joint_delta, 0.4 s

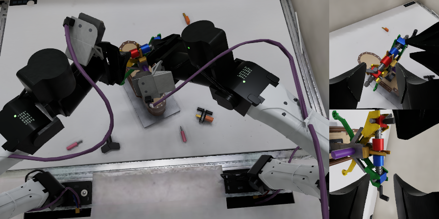R joints 43 74 69 -22 -12 -79, 304 -25 287, 50 74 -45, 49 19 85, 41. L joints -45 64 62 -9 -14 -4, 292 64 324, 84 -51 -18, -51 -86 2, 52. Camera -30 -28 804, 33 -1 -94, -7 -100 -1

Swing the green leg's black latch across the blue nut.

R500500500500500500501 L493469504464484499509
